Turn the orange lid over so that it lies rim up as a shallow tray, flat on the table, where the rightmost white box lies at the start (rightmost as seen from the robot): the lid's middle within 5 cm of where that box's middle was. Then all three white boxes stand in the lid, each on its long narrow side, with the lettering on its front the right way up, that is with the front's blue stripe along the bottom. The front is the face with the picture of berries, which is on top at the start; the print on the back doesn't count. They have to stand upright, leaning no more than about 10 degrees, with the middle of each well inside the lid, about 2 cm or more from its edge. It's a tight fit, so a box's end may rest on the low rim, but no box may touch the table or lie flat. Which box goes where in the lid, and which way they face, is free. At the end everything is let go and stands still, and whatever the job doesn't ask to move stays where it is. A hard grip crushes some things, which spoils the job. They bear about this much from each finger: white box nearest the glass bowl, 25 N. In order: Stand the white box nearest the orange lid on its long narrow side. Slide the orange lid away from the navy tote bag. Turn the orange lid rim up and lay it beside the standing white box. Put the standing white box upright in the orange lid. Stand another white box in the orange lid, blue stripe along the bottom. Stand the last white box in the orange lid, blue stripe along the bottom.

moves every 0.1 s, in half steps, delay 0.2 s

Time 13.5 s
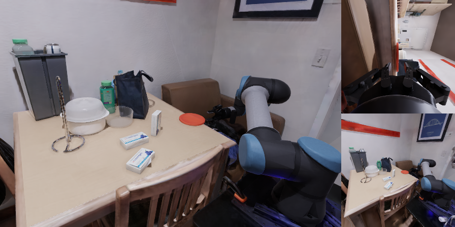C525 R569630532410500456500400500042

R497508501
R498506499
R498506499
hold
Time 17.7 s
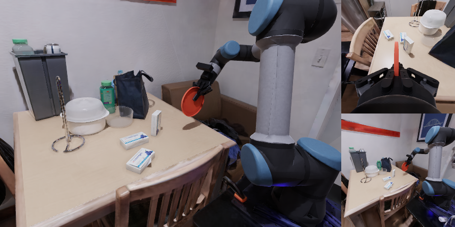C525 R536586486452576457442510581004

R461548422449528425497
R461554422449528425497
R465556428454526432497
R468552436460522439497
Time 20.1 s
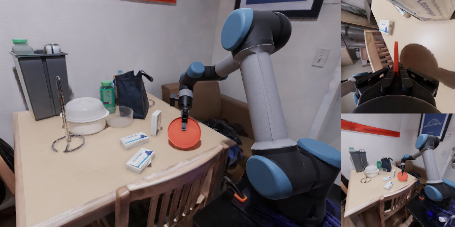C525 R524615455495564423504577564004

R499498497
R499494502
R499494502
R499494502
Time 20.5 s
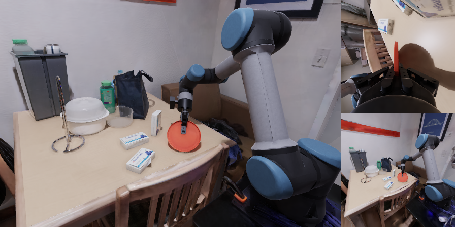C525 R524617452495564423504577564004

R499496502
hold
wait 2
R500498500500500500528
R500498500500500500528
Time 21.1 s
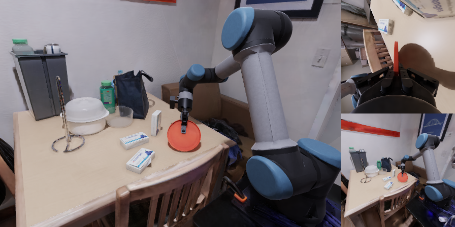C525 R524616453495564424504577564004

R507492514500500500528
R511486529500500500517
R513486552500500500505
R510492564
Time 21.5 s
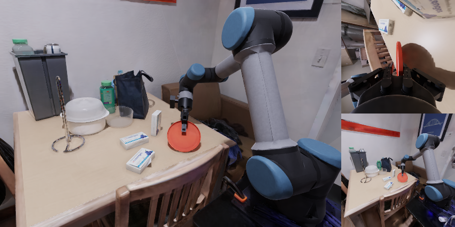C525 R524615454495564424504577564029

R506518567
R505540560
R506558543
R507560532
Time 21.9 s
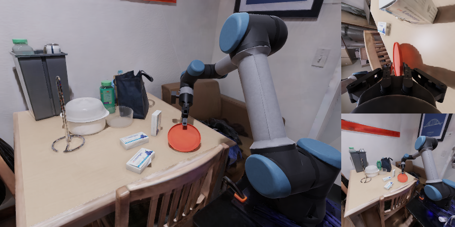C525 R525613463495565424504576565032

R506548525
R503536526
R503518530
R504512533
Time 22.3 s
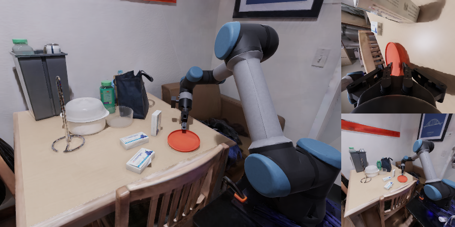C525 R526623471495565424504576564032

R505506522
R505506509
R504506500
R503506499
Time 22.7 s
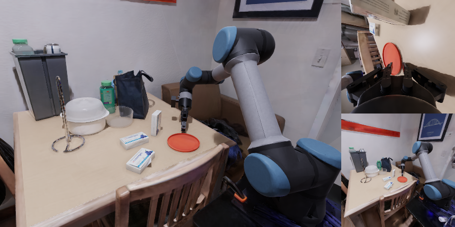C525 R526624476495565424504576565032

R503506499
R503504499
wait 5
R500476504
R500454509501498503500
R497414516509486513500
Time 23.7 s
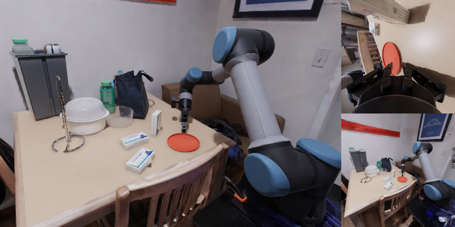C525 R526625476495564424504577564032

R493392519518476522500
R485378517530456539500
R481382513539446549500
R476398509543434555524
